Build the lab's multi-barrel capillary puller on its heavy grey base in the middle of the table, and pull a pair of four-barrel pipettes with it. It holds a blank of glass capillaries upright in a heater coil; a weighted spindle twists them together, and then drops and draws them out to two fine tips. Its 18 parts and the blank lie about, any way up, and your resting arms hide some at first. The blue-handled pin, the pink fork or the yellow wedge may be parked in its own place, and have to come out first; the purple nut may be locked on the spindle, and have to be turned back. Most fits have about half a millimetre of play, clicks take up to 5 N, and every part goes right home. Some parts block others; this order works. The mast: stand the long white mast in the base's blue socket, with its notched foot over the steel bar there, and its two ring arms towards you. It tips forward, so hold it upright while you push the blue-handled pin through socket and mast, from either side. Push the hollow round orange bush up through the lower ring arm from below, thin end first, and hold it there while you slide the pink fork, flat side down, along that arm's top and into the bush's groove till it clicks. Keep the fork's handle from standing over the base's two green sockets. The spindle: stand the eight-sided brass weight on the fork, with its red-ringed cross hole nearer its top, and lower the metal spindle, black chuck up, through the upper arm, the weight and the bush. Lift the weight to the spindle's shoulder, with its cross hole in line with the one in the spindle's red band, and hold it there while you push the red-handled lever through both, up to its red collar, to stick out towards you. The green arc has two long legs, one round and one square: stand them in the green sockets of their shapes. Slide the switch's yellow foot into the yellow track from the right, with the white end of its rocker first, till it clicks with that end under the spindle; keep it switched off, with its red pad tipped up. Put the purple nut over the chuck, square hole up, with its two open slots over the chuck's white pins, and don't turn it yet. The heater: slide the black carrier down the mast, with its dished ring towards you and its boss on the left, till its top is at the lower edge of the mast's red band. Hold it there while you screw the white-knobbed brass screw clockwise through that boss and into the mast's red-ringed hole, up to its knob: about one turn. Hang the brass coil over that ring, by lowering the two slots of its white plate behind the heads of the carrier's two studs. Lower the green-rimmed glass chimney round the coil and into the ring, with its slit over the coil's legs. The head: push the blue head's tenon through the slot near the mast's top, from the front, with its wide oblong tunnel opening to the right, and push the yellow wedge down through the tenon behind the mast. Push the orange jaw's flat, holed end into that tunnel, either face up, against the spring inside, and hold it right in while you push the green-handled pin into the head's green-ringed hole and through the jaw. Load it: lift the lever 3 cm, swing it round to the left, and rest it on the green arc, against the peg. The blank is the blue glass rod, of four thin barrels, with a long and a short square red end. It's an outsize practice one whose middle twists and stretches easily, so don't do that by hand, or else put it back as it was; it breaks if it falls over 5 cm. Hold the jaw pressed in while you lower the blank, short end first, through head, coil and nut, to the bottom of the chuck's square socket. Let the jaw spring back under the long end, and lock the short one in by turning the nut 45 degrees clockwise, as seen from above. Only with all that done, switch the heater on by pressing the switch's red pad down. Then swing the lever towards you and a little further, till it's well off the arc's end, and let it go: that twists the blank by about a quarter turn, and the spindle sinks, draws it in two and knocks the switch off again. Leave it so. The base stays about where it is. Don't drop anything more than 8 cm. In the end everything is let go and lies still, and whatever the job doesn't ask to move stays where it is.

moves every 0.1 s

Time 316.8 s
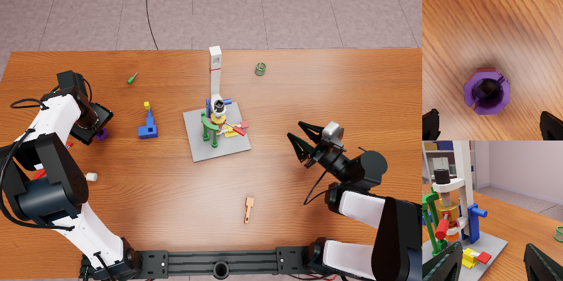C568 R556653320430500572572501570047 L407688334483597515553496584076

L496505500498496505500
L498500501499497504500
L500500501499498503500
L500500501499498503500
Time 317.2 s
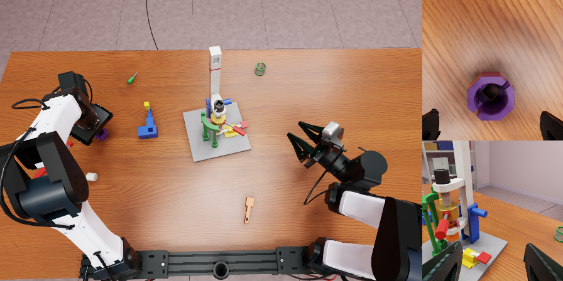C568 R556653320430500572572501570047 L407689334482597514552497585076

L501500501499499503500
L499510502499499503500
L498520503499498503500
L497530501497498502500
L498535496495499502500
